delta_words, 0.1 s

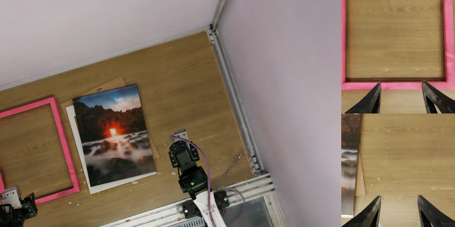R 38 1065 -36, -14 89 43, 96 1 29, 35. L -548 1063 -236, -18 88 43, 95 4 31, 40. Camera 1233, 0 100 8, 100 0 0

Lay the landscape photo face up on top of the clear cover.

R right 1 up 8 away 4 tipaway 2 open 1 L right 7 up 5 away 1 tipaway 1 cw 1 tipright 2 open 1
